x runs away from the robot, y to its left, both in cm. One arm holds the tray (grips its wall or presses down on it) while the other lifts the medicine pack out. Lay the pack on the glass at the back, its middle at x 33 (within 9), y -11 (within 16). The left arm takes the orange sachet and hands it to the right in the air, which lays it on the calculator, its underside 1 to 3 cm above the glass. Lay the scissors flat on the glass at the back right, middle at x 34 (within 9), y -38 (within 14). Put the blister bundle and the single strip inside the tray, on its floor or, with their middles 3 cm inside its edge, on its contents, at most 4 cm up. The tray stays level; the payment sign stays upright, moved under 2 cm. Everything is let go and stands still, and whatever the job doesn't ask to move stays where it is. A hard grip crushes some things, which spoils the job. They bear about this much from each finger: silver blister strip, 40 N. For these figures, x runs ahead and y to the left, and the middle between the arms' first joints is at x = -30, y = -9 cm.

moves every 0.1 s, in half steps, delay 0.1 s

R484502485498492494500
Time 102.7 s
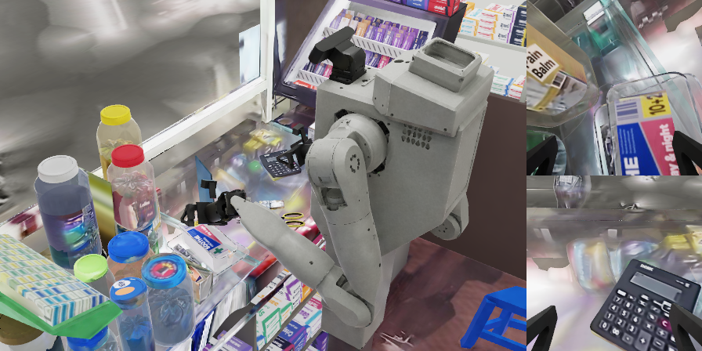C534 R518788713425537555559501581089e641793616 L445787614437562546576541550089e566798541

R469504471497484490500
R443504442496468481500
R429502430495460476500
R429504413494454475494
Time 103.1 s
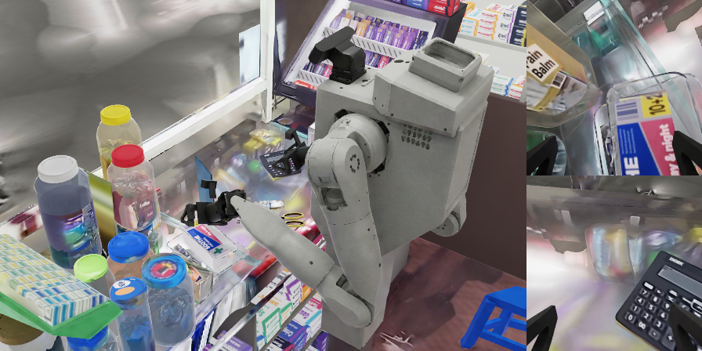C534 R511791703422548541547499588089e641794623 L445787614437562546576541550089e566798541

R438506412496456474494
R471528402496458468486
R483516436499472481489e552438789
R493530409499466471494e534420807
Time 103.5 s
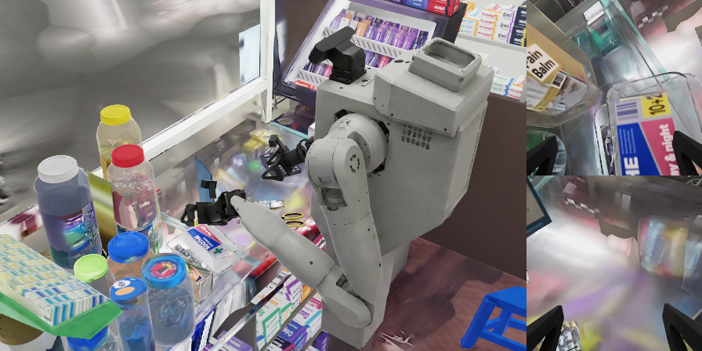C534 R500791687420557521524499597076e641795644 L445787614437562546576541550089e566798541

R513548369497458465486e530408795
R532562333494452462486e521406772
R566578326498456460477e532406730
R593586318498458460486e538410688
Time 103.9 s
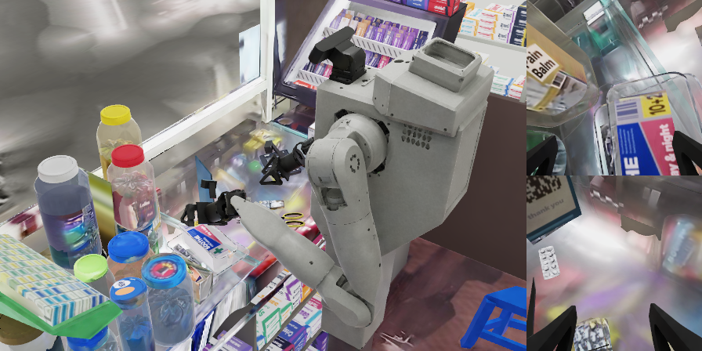C534 R497793675421561510513500599055e644791666 L445787614437562546576541550089e566798541

R599582341500466466486e539418652
R597572372500472470495e534428621
R575552420502482479500e524446584
R544526468502490489500e512466551
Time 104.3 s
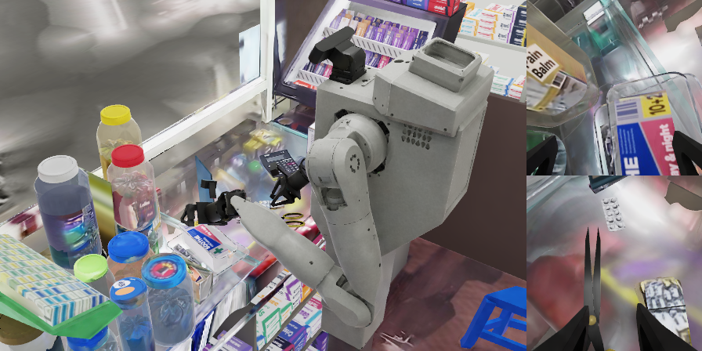C534 R510805650432573495495502600038e648782684 L445787614437562546576541550089e566798541

R509502506
R492492513
R497496502
hold
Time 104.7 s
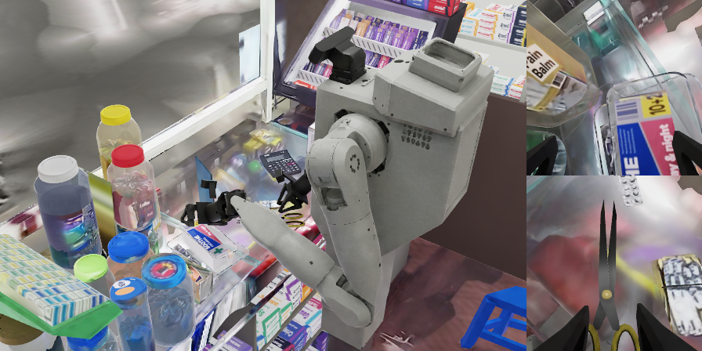C534 R512805651433574496495501600038e649779689 L445787614437562546576541550089e566798541

hold
R484510495
R470522490
R466538488e459508518
R470544492501500502500e462498530
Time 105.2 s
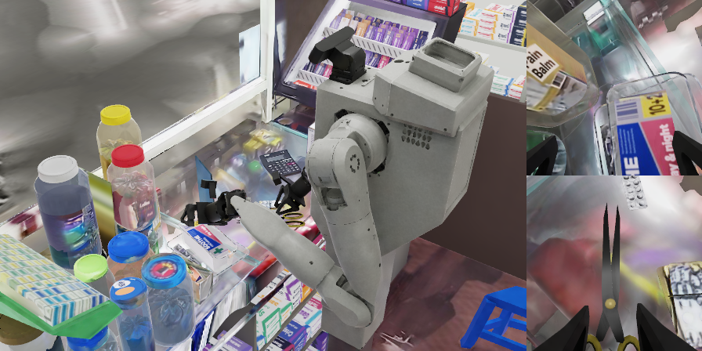C534 R508807649432574496494501600038e647781688 L445787614437562546576541550089e566798541

R483536507
R490526520
R500524507
R503524500e489484533
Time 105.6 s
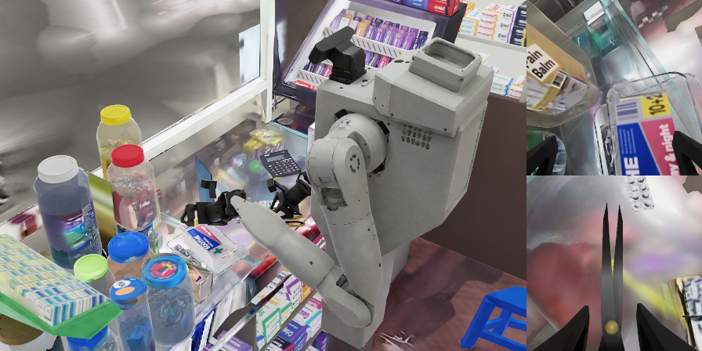C534 R505813649431573496494500600038e642781692 L445787614437562546576541550089e566798541

R502518503e489484533
R499506513
R495498516503502500462
R501504504502500499462
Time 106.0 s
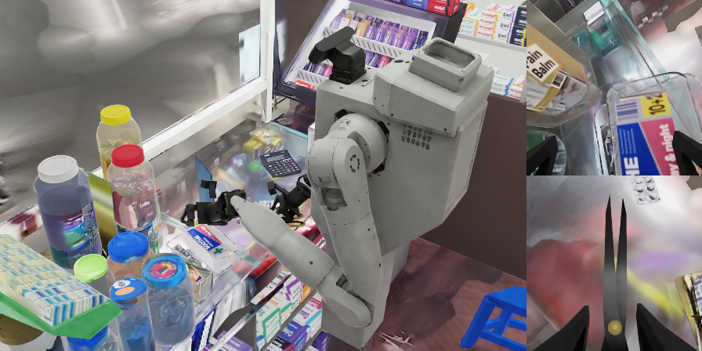C534 R505815648432573496494500600030e641779696 L445787614437562546576541550089e566798541

R504504502502500499477
R503504500
hold
hold
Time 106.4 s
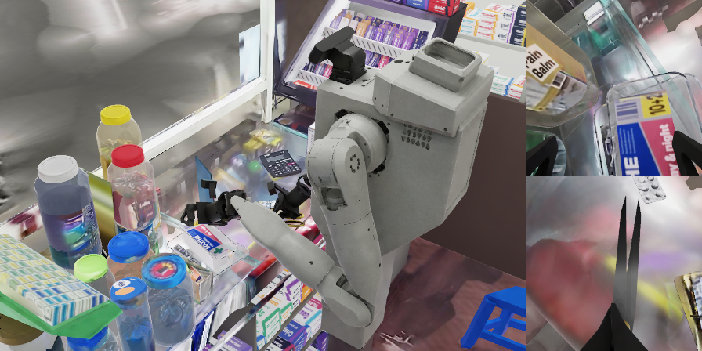C534 R505816649432573496494500600000e641779696 L445787614437562546576541550089e566798541

hold
R501482502
R501460502
R499446498
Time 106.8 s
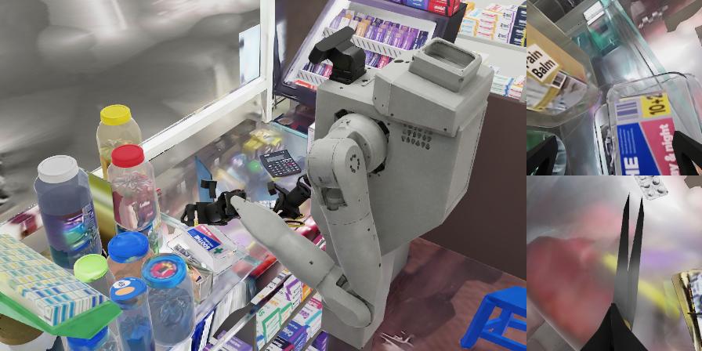C534 R505815649433574497494499600000e641779696 L445787614437562546576541550089e566798541

R498444497e481488529
R499470496e484488529
R494482502
R492492513
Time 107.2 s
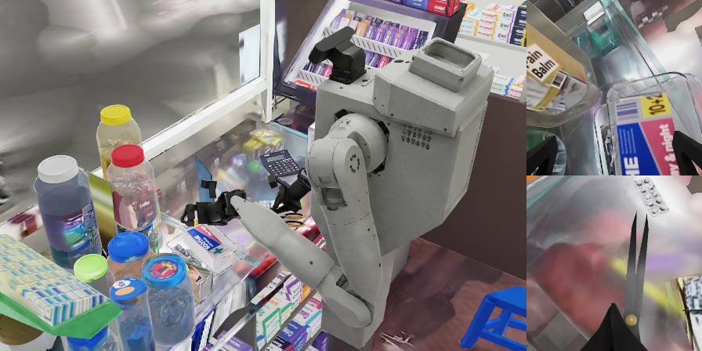C534 R506807647433574495494501600000e639778698 L445787614437562546576541550089e566798541

hold
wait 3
R500504503498504501516
R502510506497510500516
R503512508499510498513
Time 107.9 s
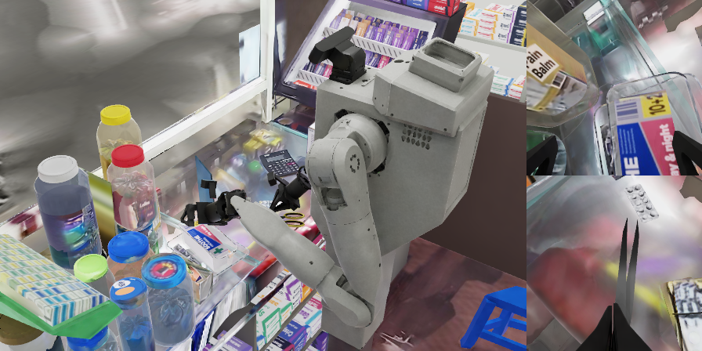C534 R505807649432573497496500600007e639778699 L445787614437562546576541550089e566798541

R504512505499510498518e496498505
R500510503497510500517e495498506
R499508506500508500510
R497508512501508502508
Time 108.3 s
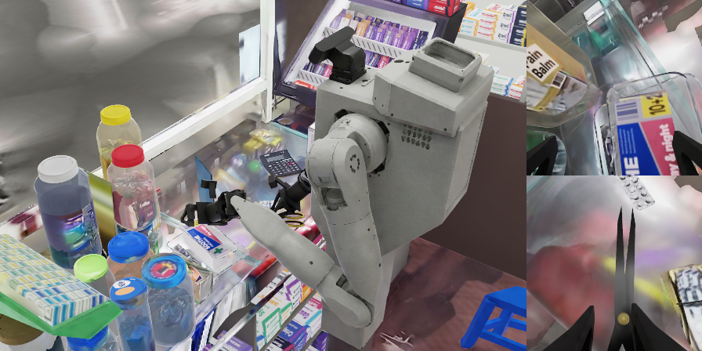C534 R506809649433574501503501600030e639778698 L445787614437562546576541550089e566798541

R501512504500504500507
R501516502499504498500
R498514501
R499514498
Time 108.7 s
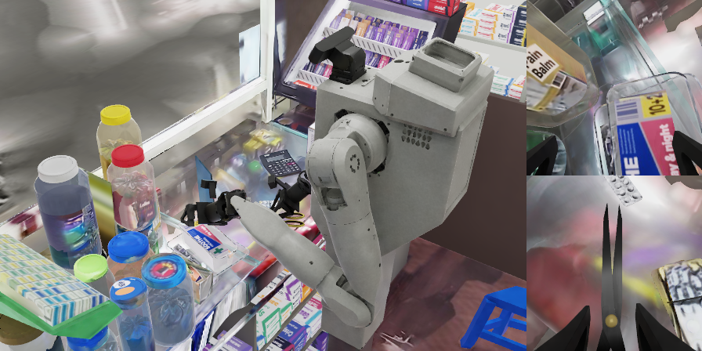C534 R506812652433574504507501600036e640778697 L445787614437562546576541550089e566798541

R499510498e498496507
R502512496
R500512500
R498508507
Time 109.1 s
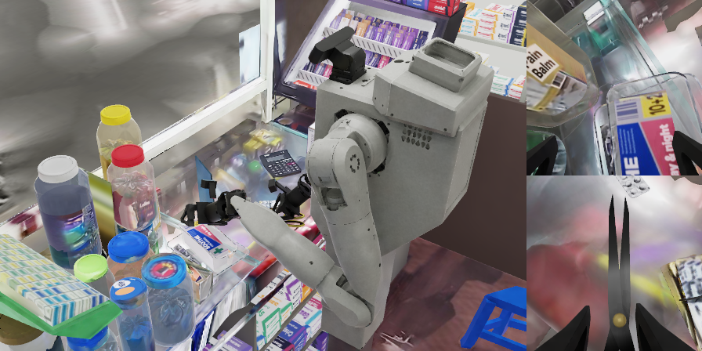C534 R506814650433574503507501600036e639778697 L445787614437562546576541550089e566798541

R498512504
R498512501
R500512500
R500512500
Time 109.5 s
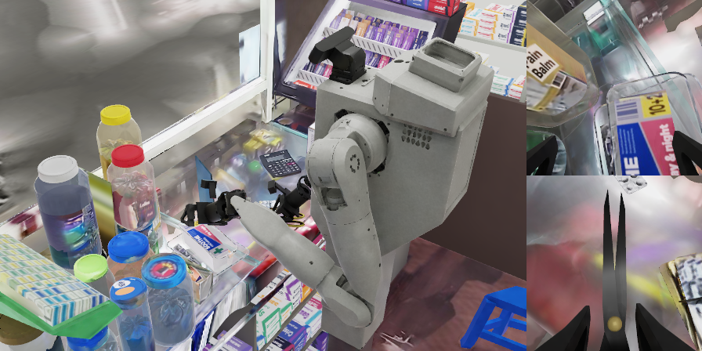C534 R506816651432574504507501600036e639778697 L445787614437562546576541550089e566798541

R500500500
hold
hold
hold
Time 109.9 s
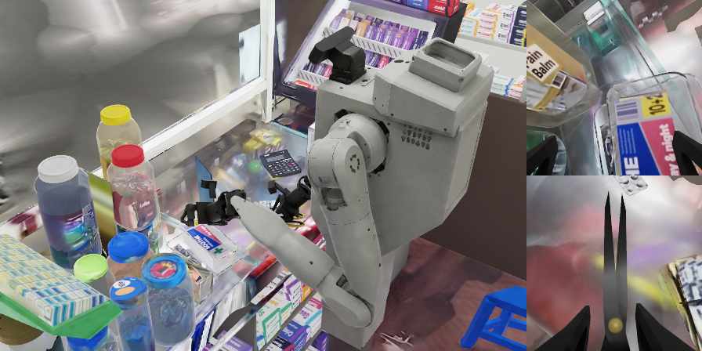C534 R506816651432573504507501600036e639778697 L445787614437562546576541550089e566798541

R500504500
R500508500
R498508501
R500508503
R500508503501500502463
R500508503501500502463
R501506509502502499477
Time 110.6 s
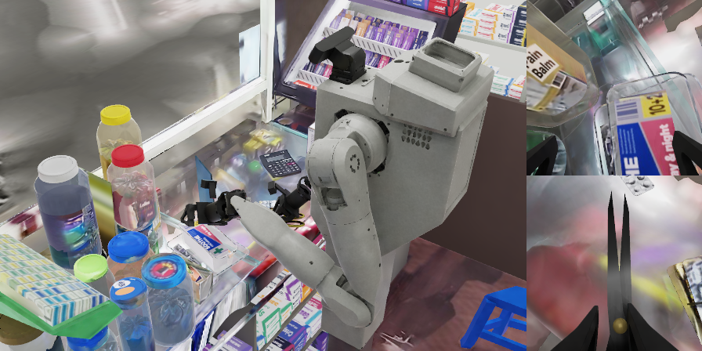C534 R505816648431572501505503600010e639778697 L445787614437562546576541550089e566798541

R501508514503504498490
R502508516506504498490
R501508512504502499490
R499486513
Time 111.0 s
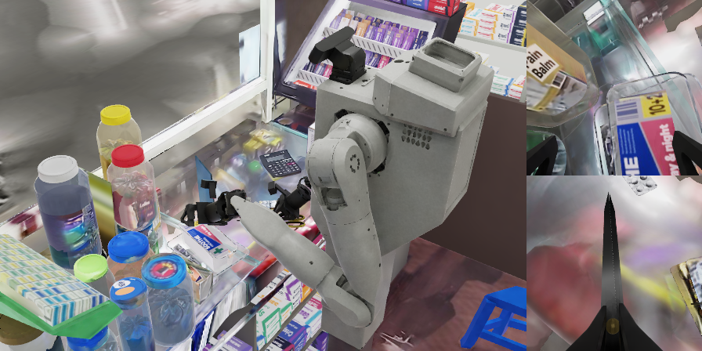C534 R505816649431573502506503600010e639778697 L445787614437562546576541550089e566798541

R499466513
R500452510
R499442491
R499462488
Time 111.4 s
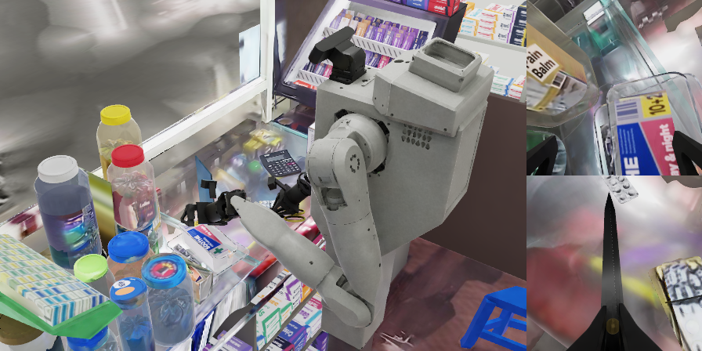C534 R506812652433574506507499600010e639778698 L445787614437562546576541550089e566798541

R497480492
R498492494
R496492495
R498496497
R498496497
R499496498
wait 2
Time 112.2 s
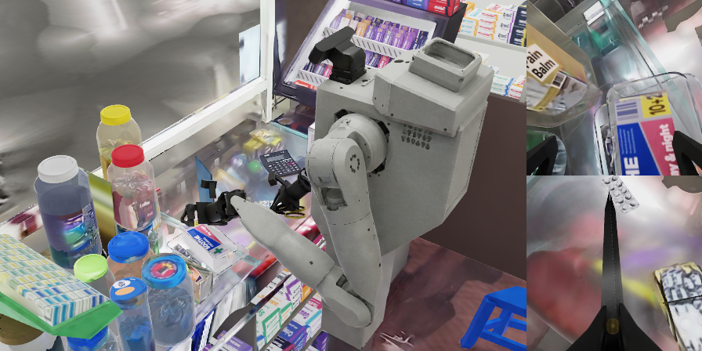C534 R506808651432573505507500600010e639778698 L445787614437562546576541550089e566798541

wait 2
R491498519500506500490
R482498540500512500490
R467498581502524499490
R458502602500530497490
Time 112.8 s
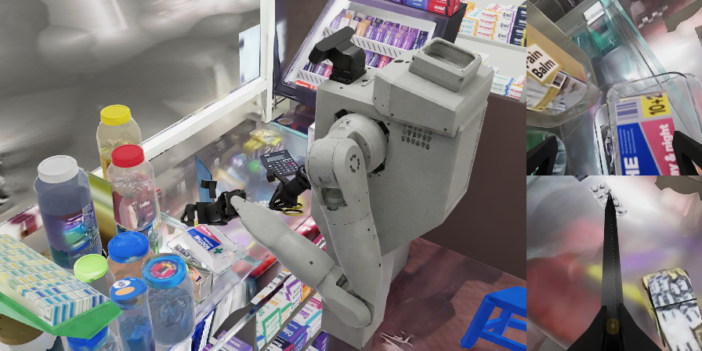C534 R504807657432573508512501599010e638779698 L445787614437562546576541550089e566798541

R450500618500534500490
R450498618500536500490
R451500620500536500490e459532471
R446498616500534500491e448534466
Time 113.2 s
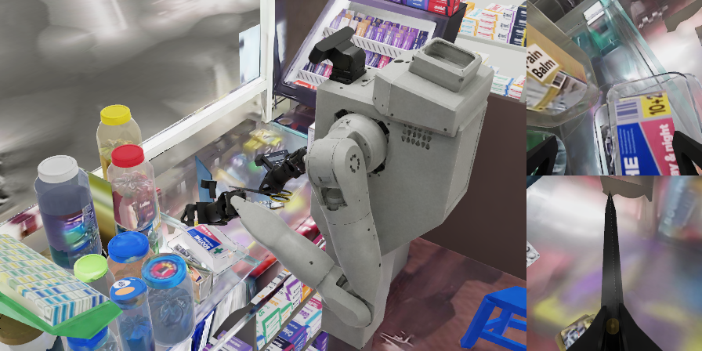C534 R493806684437573526539500592010e631782695 L445787614437562546576541550089e566798541

R448502612499534498490
R450506611498534497490
R447500613497536500491
R444502620497540500491e385566373
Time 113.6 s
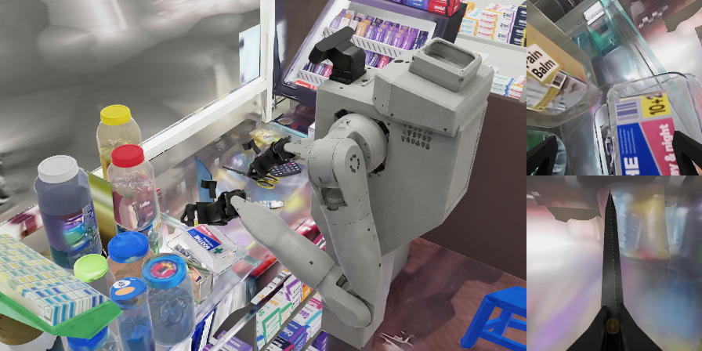C534 R485805704443573538555500583010e621789688 L445787614437562546576541550089e566798541

R441514632496544498491e363554380
R436518653496550498491e340540389
R446540636496544498491e365526420
R451562610494536499491e391514443
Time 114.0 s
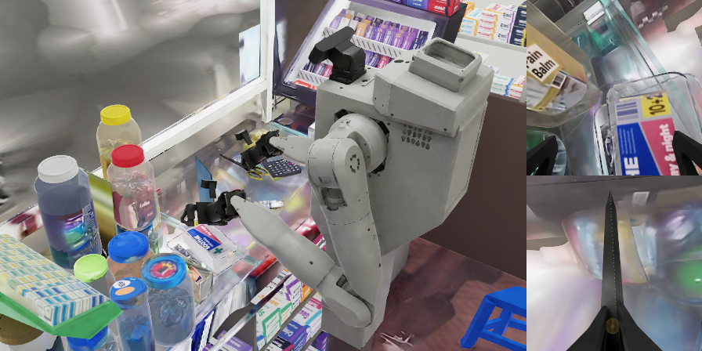C534 R479806721451573548570499572010e608796674 L445787614437562546576541550089e566798541

R466568562494522499491e430508462
R484556509496506498491
R494522485
R503514498
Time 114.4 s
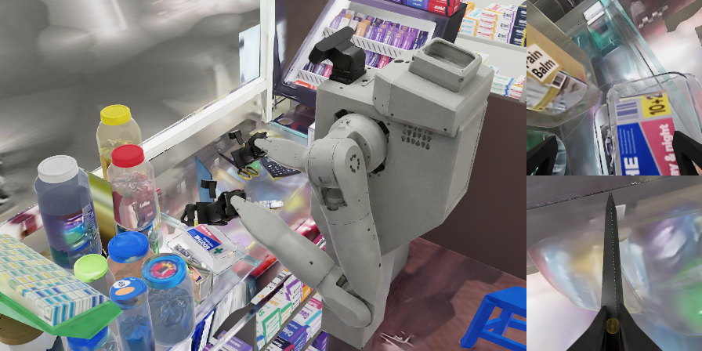C534 R472814731457573552578501563010e596797668 L445787614437562546576541550089e566798541

R505508504
R505506504
R504504502
R504504502
R504504502
R503502500
R501502502
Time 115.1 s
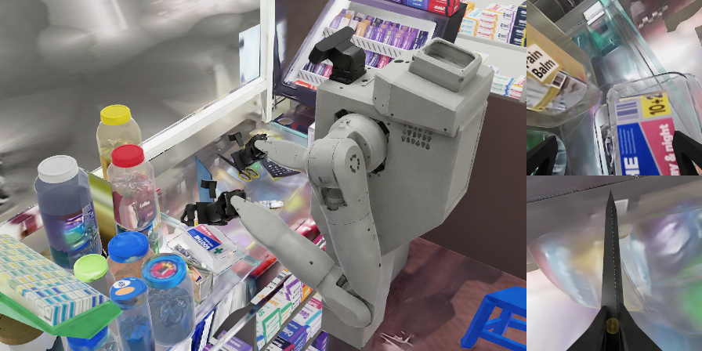C534 R473815732457573553578501563010e596797668 L445787614437562546576541550089e566798541

hold
hold
hold
hold
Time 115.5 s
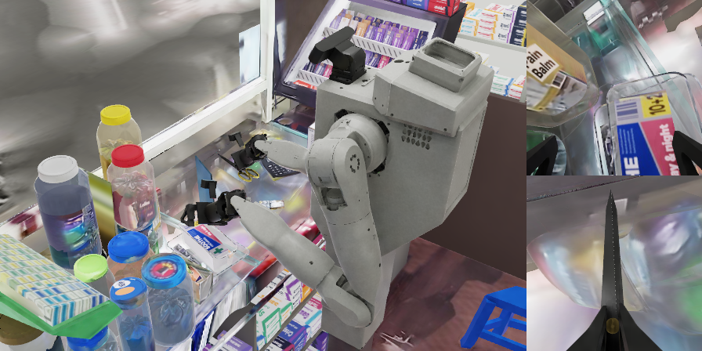C534 R473815732457574553578501562010e596797668 L445787614437562546576541550089e565798540

Le500500497
Le499500491
L500498497501502502500e499498481
L502498496505504504500e499496468
L505500494505504504500e498494457
L509502491505504504500e498492447
L509498489505506504500e494490440
